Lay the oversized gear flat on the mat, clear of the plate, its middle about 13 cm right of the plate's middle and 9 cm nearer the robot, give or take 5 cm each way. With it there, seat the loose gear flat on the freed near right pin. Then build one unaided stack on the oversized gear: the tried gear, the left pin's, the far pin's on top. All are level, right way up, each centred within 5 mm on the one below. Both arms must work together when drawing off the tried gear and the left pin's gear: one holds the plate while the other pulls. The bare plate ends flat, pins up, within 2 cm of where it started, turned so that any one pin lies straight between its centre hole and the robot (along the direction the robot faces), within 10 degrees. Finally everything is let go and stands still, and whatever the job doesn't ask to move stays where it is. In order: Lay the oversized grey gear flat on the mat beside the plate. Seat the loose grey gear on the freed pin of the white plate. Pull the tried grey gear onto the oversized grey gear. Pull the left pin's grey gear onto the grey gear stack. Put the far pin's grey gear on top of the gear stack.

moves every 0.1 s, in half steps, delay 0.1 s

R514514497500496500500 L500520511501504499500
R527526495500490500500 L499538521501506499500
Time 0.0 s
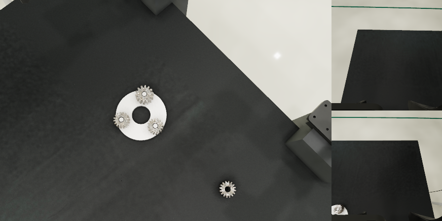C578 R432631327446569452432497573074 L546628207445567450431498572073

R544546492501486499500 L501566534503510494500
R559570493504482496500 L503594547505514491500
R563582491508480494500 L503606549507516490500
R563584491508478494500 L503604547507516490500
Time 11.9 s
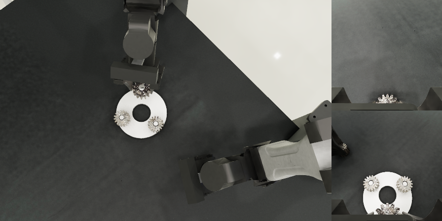C578 R487693297489572432401498514047 L519710244433572484476499597041

R452532595506518500490 L500500500499500499487
R454544595507518498490 L501500499499498499487
R458546587504516498490
R458540576501514501490
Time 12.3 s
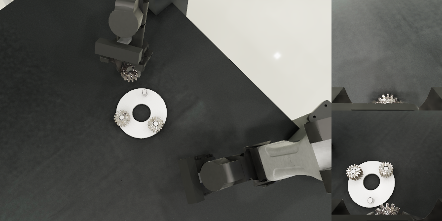C578 R478696310481574435403498526047 L519710244433572484476499597040

R469540553497510500490 L499480499500502500490
R481542534 L497458500500506500490
R495550517 L496430499500512503490
R503560514 L493400499500516506490
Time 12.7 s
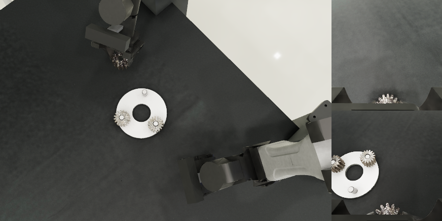C578 R472701318475573437406498534047 L519709244434574485477500597040

R507548513 L483406498500514511490
R506536508 L482406508500516511490
R504528504 L485412522500520508490
R506526508 L496430524502518504490
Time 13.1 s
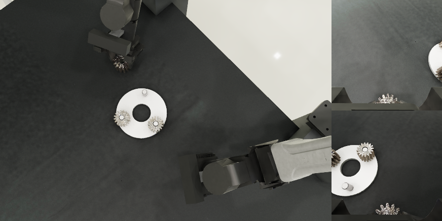C578 R472708318476573436406498533047 L517697244431571489484499599040

R507530515 L487440546502518507490
R508530518 L481454570500520508490
R509534520 L478460590502522507490
R511530524507498498490 L476460593502520510490
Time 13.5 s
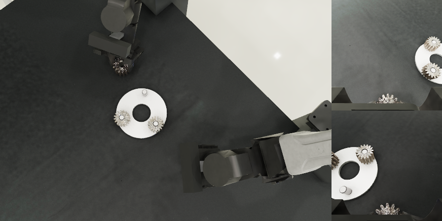C578 R472710317476571434406498533047 L516692252430571497494499600040

R509522522507498498490 L473458584502514513490
R508516521 L468458580502510516490
R509516522507498498490 L470458552502502516490
R511518524507498498490 L465456552502502518490
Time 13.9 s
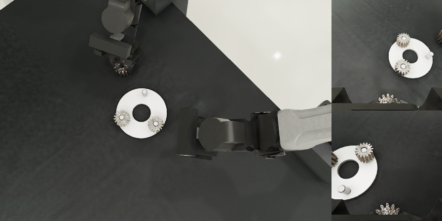C578 R472711317476571434406498533047 L515692267431572507509499600040

R511518524507498498490 L460456556502502518490
R508518524507498498490 L457456569502504518490
R508516521507498498490 L459460558502504518490
R505508510 L463466553503502517490
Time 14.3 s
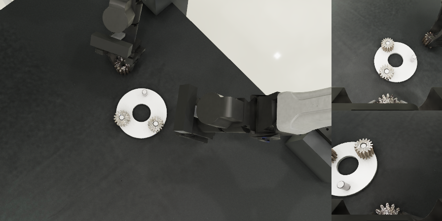C578 R472712319476573436406498533047 L513690278429570512515499599040

L469476545503500514490
L467478543502498513490
L467474546503500514490
L466472539505500515490
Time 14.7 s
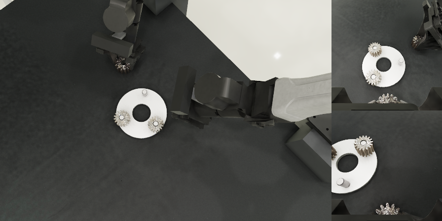C578 R472713320476573436405498532047 L512690286429569515520500598040

L468472522506496514490
L469474518505494513490
L471474516505494513490
L471472522503496514490
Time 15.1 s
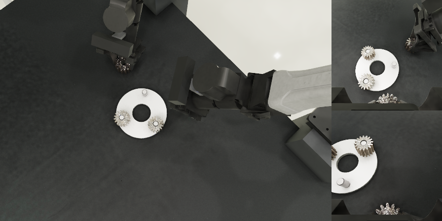C578 R472713319476573436405498532047 L510689290429569516522500597040

L474474522505498513490
L474476522505498513490
L472474521505496513490
L474474516505496513490
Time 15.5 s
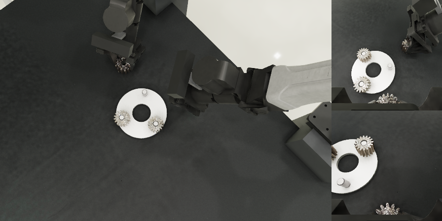C578 R473713319477573436405498532047 L510689293429568517524500597040

L473474511505494513490
L475474504505494513490
L476476502505494513490
L476474502506494511490
L476474502506494511490
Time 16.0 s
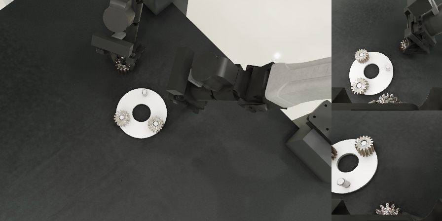C578 R473713319477573436405498532047 L509689294429568518525500597040

L477476503506494511490
L482480502505496510490
L489486500502498507490
L494490500
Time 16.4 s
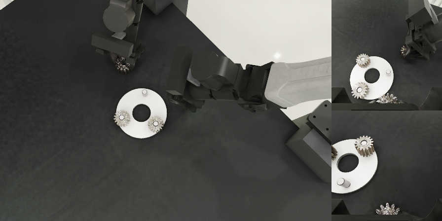C578 R473713319477573436405498532047 L507687295426565518523499597040

L497494500
L500496500
hold
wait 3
R500502503500500500527 L485500505500500503490
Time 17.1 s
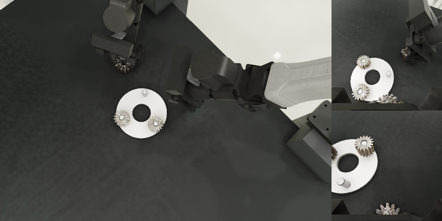C578 R473713319477573436405498532047 L507687295425564517522500597040

R500502503500500500527 L468502508
R500500503500500500522 L449506513502500507490
L441518516
R497480500 L448534514500502503490
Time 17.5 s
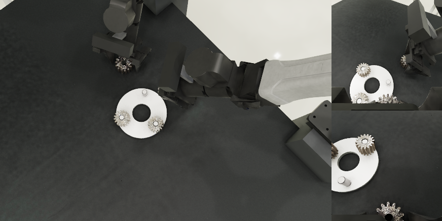C578 R473713320478574436405498531074 L500685296423561518522499597040

R497464500 L454542511
R499448501 L466544509
R499450504 L476540508
R503468517508502497500 L486536506
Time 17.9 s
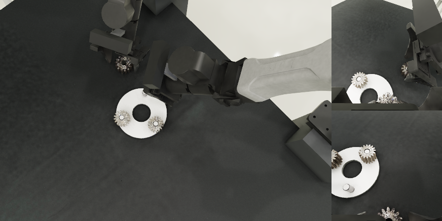C578 R472706317476570432405498531074 L493688299422559518522499597040

R506486525514502497500 L492532503
R505496524514502497500 L496528504
R502492516510502498500 L497528503
R497486509507502498500 L497530503
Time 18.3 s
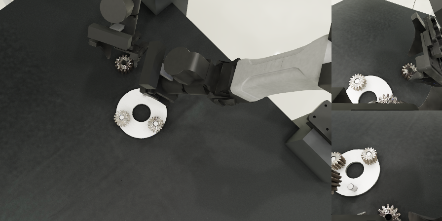C578 R473703319477572434405498531074 L491690299422559518522499597040

R496478502 L496532502
R496472496 L497536503
R497472494 L497536503
R497478497 L499532501
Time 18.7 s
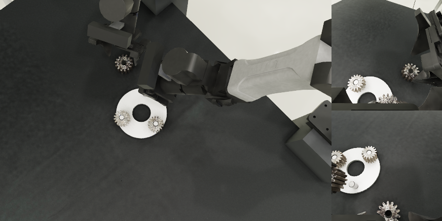C578 R473701320478573436405498531074 L490692299421559518522499597040

R496486499 L500526500
R496490499 L501522501
R496490496 L501520501
R496488493 L503520500
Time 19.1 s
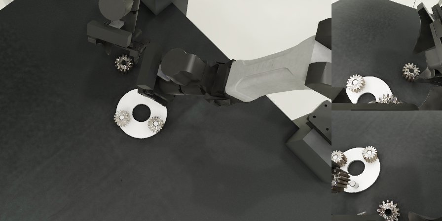C578 R473701321478574437405498531074 L490693300421559518522499597040

R494486492 L503522500
R494488492 L506520500
R497492494 L504516501
L503506500
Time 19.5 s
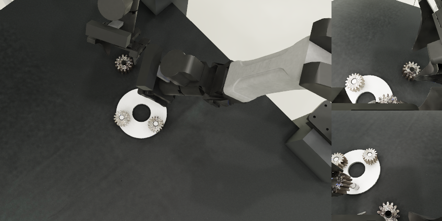C578 R473699320478573436405498531074 L490695299422560518522499597040

hold
hold
hold
hold
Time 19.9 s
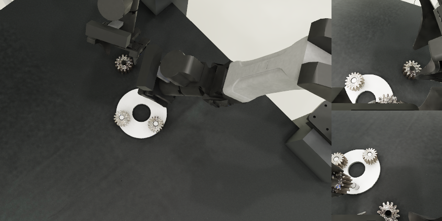C578 R473699320478574436405498531074 L490696299422560518522500597040

L499510501
L497520500
L497528500
L497532500
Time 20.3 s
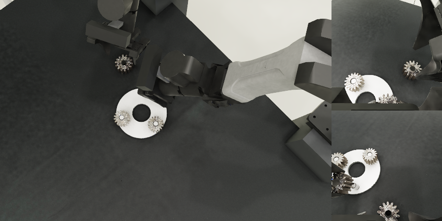C578 R473699320478574436405498531074 L490697299422560518523500597040

L496520502
L493510502
L492502503
L490502505
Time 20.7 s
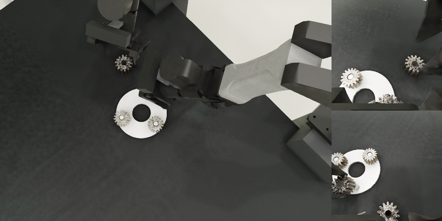C578 R473699320478574436405498531074 L490701299423561518523500597040

L493508502
L496510502
L496510502
L497512500
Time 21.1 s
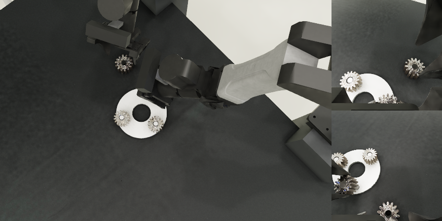C578 R473699320478574436405498531074 L489701300422560518523500597040

L499514501
L500516500
L501518499
L504518498
